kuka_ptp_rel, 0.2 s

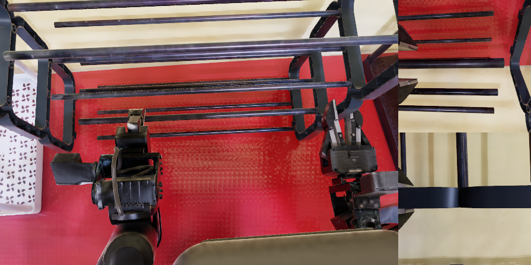R joints 44 -23 11 -126 -9 -14 -22, 342 -218 259, 100 0 1, 0 -100 -4, 23. L joints 26 14 -25 -134 81 -26 61, 353 160 194, 71 1 -71, 71 -2 71, 37. Camera 164 50 902, 22 -1 -97, -5 -100 0

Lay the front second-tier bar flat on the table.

R: GRIP(0.0)
L: PTP_REL {A1 -1.30, A2 1.38, A3 -1.00, A4 1.03, A5 1.37, A6 -2.17, A7 -0.30}
L: GRIP(36.2)
